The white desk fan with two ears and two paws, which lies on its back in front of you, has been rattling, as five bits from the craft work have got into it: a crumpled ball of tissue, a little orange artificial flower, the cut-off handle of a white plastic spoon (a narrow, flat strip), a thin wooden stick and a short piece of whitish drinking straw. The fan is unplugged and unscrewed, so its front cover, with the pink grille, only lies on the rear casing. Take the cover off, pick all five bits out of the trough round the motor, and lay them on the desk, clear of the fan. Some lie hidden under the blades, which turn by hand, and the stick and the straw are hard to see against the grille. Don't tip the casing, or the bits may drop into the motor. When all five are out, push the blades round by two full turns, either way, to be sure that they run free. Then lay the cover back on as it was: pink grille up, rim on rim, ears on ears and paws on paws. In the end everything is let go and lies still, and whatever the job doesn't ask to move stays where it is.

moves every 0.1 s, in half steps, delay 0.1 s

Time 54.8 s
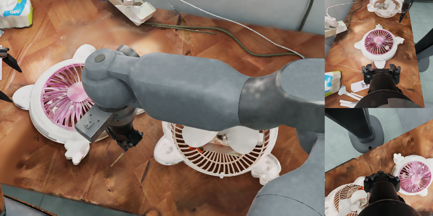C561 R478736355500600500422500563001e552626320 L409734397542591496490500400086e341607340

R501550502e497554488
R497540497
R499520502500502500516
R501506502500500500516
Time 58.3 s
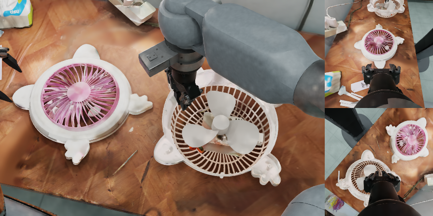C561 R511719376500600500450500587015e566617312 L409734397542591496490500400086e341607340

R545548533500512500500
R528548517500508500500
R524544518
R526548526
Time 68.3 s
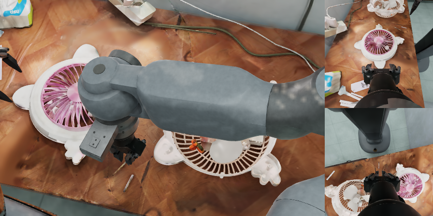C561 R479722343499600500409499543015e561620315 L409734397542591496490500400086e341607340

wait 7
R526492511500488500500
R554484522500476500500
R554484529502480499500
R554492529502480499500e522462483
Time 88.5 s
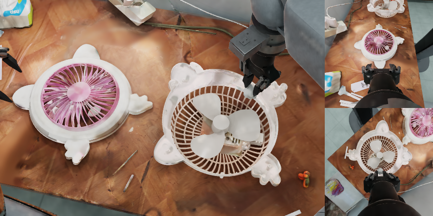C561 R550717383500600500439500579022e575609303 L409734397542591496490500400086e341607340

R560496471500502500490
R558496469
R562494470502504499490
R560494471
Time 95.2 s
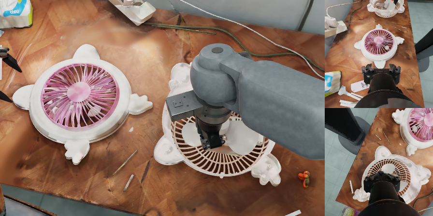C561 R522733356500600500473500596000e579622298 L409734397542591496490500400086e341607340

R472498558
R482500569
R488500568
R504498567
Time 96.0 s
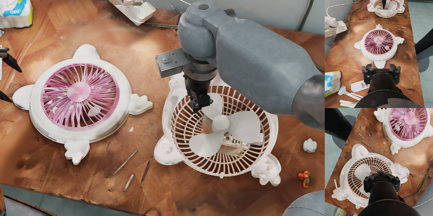C561 R519733380500600500472500596000e565624311 L409734397542591496490500400086e341607340

R550500544
R558500529
R567500519
R568498512
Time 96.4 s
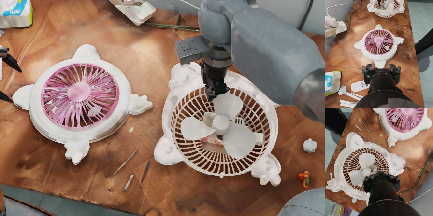C561 R531733387499600500472500596000e566624311 L409734397542591496490500400086e341607340

R567498496
R567498479
R561498479
R547498466
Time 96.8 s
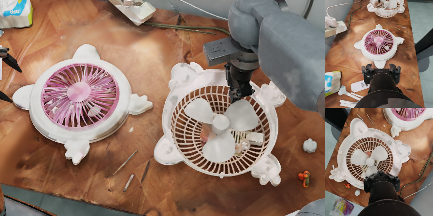C561 R543733384500600500473500596000e571623307 L409734397542591496490500400086e341607340

R540498451
R536498450
R518498445
R505496436
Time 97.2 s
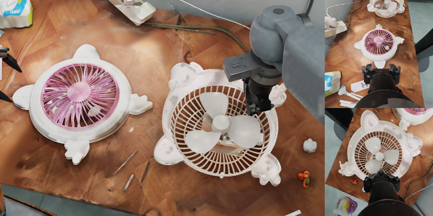C561 R551733374500600500474500596000e579621297 L409734397542591496490500400086e341607340

R501498437
R484498442
R467498443
R467498447e518508468
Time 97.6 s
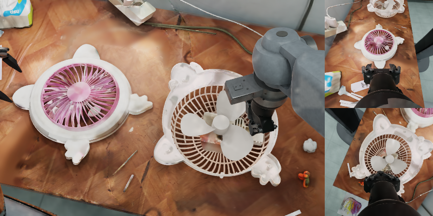C561 R549733362500600500474500597000e585620290 L409734397542591496490500400086e341607340

R455498459e509512481
R438498463
R439498469
R436498487
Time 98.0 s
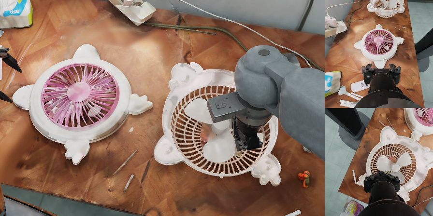C561 R541733353500600500474500597000e586621287 L409734397542591496490500400086e341607340

R430498501
R431498505
R437498520
R437500536
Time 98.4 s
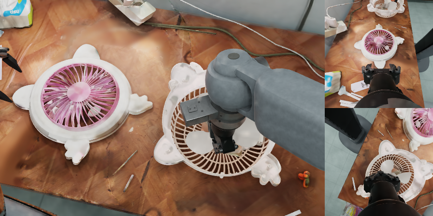C561 R528733353500600500473500596000e583623292 L409734397542591496490500400086e341607340

R447498540
R462498550
R470500564
R474500563
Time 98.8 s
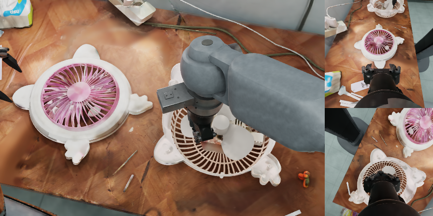C561 R518733361500600500473500596000e576625301 L409734397542591496490500400086e341607340

R491498565
R503498572
R509498570
R525500561
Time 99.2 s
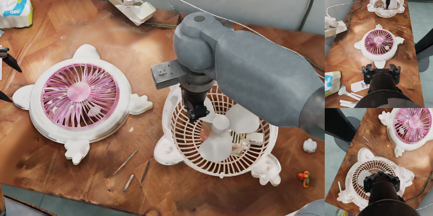C561 R516733374500600500472500596000e568626308 L409734397542591496490500400086e341607340

R539500560
R542498555
R551498542
R563500532
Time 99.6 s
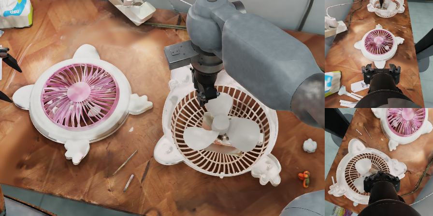C561 R523733384500600500472500596000e565626311 L409734397542591496490500400086e341607340

R563500526
R567498508
R571498493
R568498491
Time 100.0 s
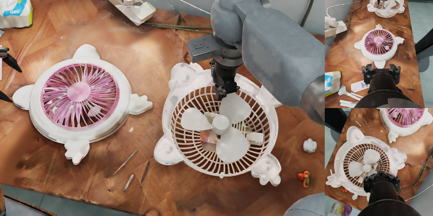C561 R535733387499600500472500596000e567626310 L409734397542591496490500400086e341607340

R556498476
R552498463
R547498460
R530498452
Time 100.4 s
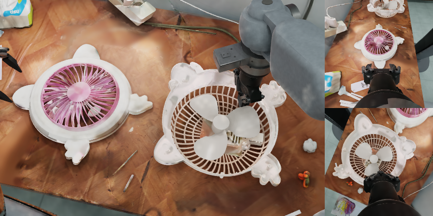C561 R548733380500600500474500596000e575624301 L409734397542591496490500400086e341607340

R519496441
R515498442
R498498440
R482498436
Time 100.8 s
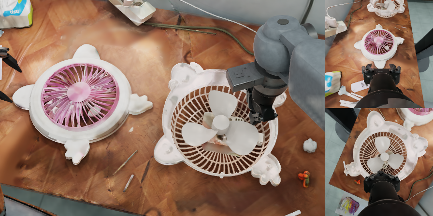C561 R551733368500600500474500596000e583622293 L409734397542591496490500400086e341607340

R479498441
R466498451
R450496456
R449496460
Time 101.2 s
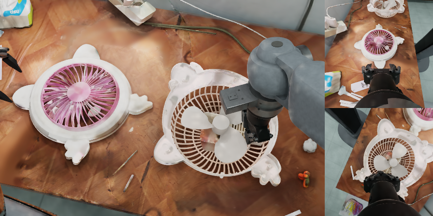C561 R546733358500600500474500597000e586622287 L409734397542591496490500400086e341607340

R443498474
R434500485
R433500492
R435498504
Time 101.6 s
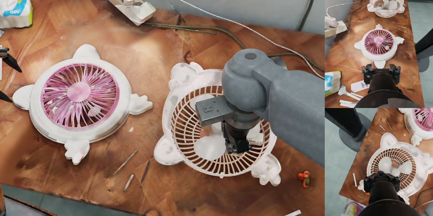C561 R535733352500600500474500596000e585622288 L409734397542591496490500400086e341607340

R436498518
R456498514
R488480508
R501462504
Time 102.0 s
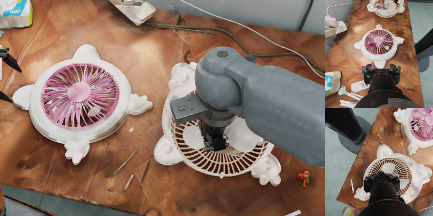C561 R525732353500600500473500596000e582623294 L409734397542591496490500400086e341607340

R500434508
R500418506
R500446508
R500482508
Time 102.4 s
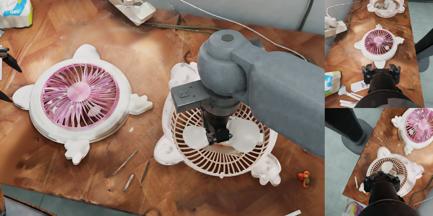C561 R525721354500600500473500596000e583618293 L409734397542591496490500400086e341607340

hold
hold
R477498521501508504516
R456498541500516508516
R445498555501518510514
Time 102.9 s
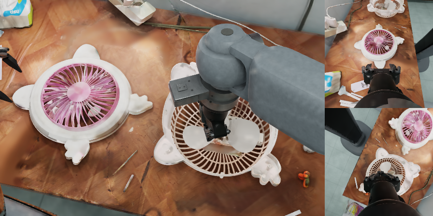C561 R522719356498600500477500597007e582618294 L409734397542591496490500400086e341607340

R447498556501520510521
R447498556501520510517
R449498556503520510512e465506539
R449498554503520510520e465504537
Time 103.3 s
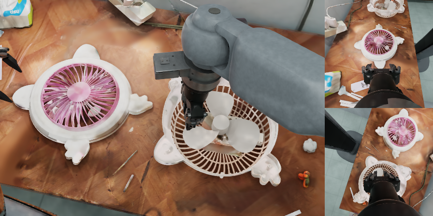C561 R509719367489599501493499600031e575622303 L409734397542591496490500400086e341607340

R451498555500520508517
R449498556500520508512
R447500554501520510521
R447502554501522510518
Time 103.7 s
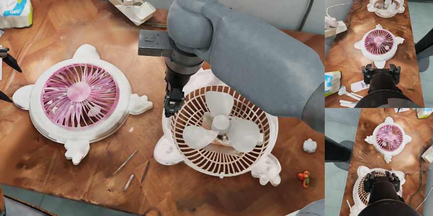C561 R500719376484599502505499600050e569624308 L409734397542591496490500400086e341607340

R451504553501522510512
R451516549501520510518
R463526548502520506515
R473526539501516504511
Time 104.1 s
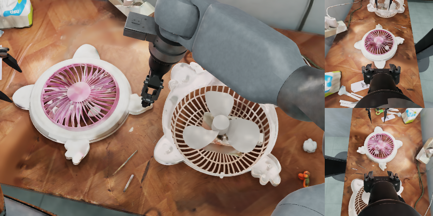C561 R489721385476597505521500598073e561625314 L409734397542591496490500400086e341607340

R491530525501508502500
R496534514
R496534507
R494526508e484498511
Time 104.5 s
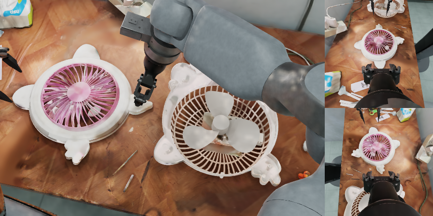C561 R486728389475596506526501597080e557627317 L409734397542591496490500400086e341607340

R496520507e484492511
R502514508
R500510508
R498510507
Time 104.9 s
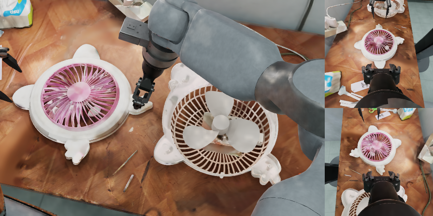C561 R485731390475597506526501597080e554627318 L409734397542591496490500400086e341607340

R497512505
R497512505
R500510506e490490507
R499506504e491488507
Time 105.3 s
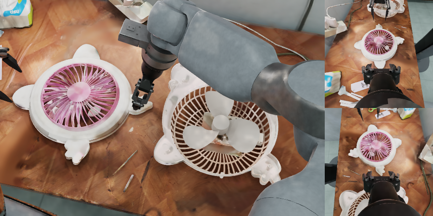C561 R484734390474596506526501596080e553628319 L409734397542591496490500400086e341607340

R504500507
R502498506
R501498504
R501498504
R501498504
R501498504
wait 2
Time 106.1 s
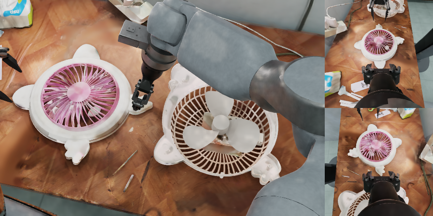C561 R485734391475596506526500597080e552627320 L409734397542591496490500400086e342607341

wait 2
R496518501 L502520501
R494536502 L507540502500502500500
R493546498 L504548501
R495544497 L501548502499502502500
R496536499 L500540500
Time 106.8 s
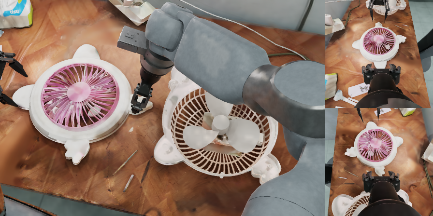C561 R484740392475596507526500597080e550630320 L411741397542591496489500401086e346608345

R498530499 L501530502
R499516498500500500460 L499516502500500500460
R499506498499502498460 L499504502500500500460e497508497
R499502498500500500460 L499500502500500500460e494506493
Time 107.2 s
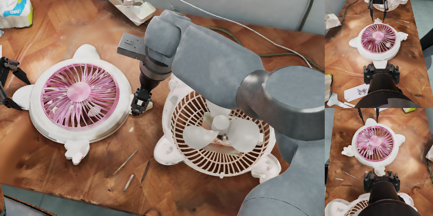C561 R483745392475597507526500596063e548633320 L411746397541591495488500401071e349609349

R498502499500500500460 L498500501500500500460
R498502499500500500460 L498500501500500500460
R499502498500500500460 L498500501500500500460
R496496499 L502494499
